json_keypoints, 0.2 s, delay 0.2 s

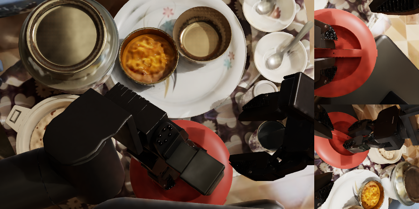R 244 -124 195, 16 64 -75, 90 -41 -16, 64. L 216 -27 118, -24 -25 -94, -69 72 -1, 18. Camera 154 23 951, 22 -3 -98, -16 -99 0
{"right": {"points": [224.9, -200.6, 285.2, 206.3, -106.7, 201.6, 281.6, -141.5, 188.0]}, "left": {"points": [244.6, 2.9, 230.2, 202.5, -12.9, 117.4, 228.8, -40.3, 117.8]}}

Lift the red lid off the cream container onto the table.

{"right": {"points": [224.9, -200.3, 286.6, 206.3, -106.0, 203.4, 281.8, -140.5, 189.9]}, "left": {"points": [240.0, -3.8, 158.7, 203.4, -25.1, 45.9, 217.3, -39.5, 46.0]}}
